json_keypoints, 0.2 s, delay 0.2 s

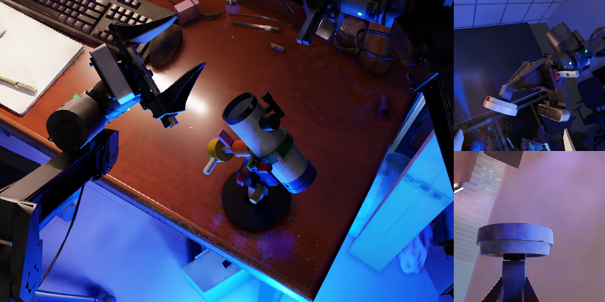R 528 -48 427, 49 87 -7, -82 44 -36, 15. L 447 79 367, 26 -80 54, -76 -51 -40, 73. Camera 2 -4 879, 48 4 -88, 2 -100 -3
{"right": {"points": [468.9, -151.8, 435.2, 542.4, -55.4, 433.5, 513.7, -40.1, 420.8]}, "left": {"points": [416.0, 176.0, 302.6, 411.4, 55.8, 348.3, 481.9, 103.1, 385.6]}}

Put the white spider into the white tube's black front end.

{"right": {"points": [435.8, -130.0, 465.7, 502.1, -29.7, 472.7, 486.3, -20.7, 464.6]}, "left": {"points": [434.1, 156.2, 309.6, 438.1, 36.7, 357.5, 496.0, 93.9, 403.8]}}
